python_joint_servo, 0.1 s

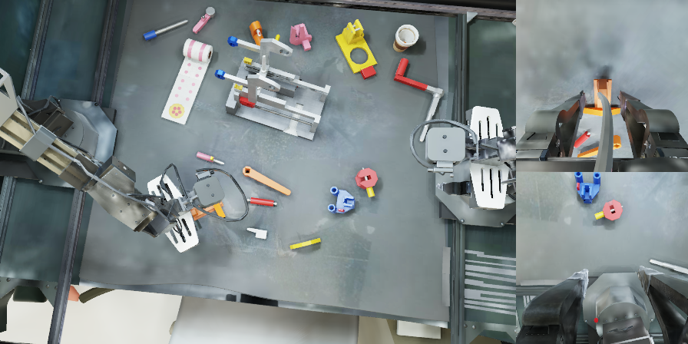R joints 13 -43 33 -3 85 13, -35 -285 246, -1 25 -97, 100 3 0, 50. L joints -31 2 36 17 47 -76, -138 172 49, 12 -20 -97, 84 54 -1, 38. Camera -196 22 919, 19 1 -98, 9 -100 1
right.servo_j([0.230, -0.748, 0.569, -0.049, 1.481, 0.225])
right.gripper.move(0.050)
left.servo_j([-0.548, 0.028, 0.625, 0.291, 0.820, -1.328])
left.gripper.move(0.038)

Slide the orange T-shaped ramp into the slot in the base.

right.servo_j([0.222, -0.734, 0.568, -0.041, 1.473, 0.223])
left.servo_j([-0.535, 0.058, 0.645, 0.304, 0.786, -1.348])
left.gripper.move(0.037)
